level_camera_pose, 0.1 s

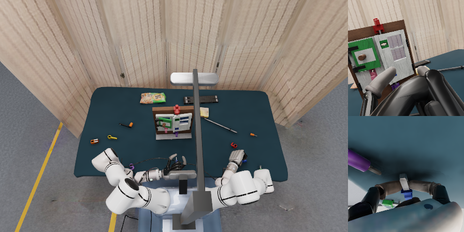R 444 1248 398, 63 78 -8, 13 0 99, 10, tips 14 97 112, 5 112 147, -8 78 94, -25 82 77, -43 76 77. L 33 1046 362, 31 -13 94, 93 24 -28, 32, tips 20 94 119, 44 122 142, 34 75 79, 51 74 70, 61 80 51. Camera 1255, 0 86 51, 100 0 0
R611812350563578492513500599010t500500500i500500500m500500500r500500500l500500500 L508762341531487594593524472032t500500500i500500500m500500500r500500500l500500500

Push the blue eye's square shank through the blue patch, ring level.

R609805350559580490514502599000 L508761341531487594593524473038t500500499
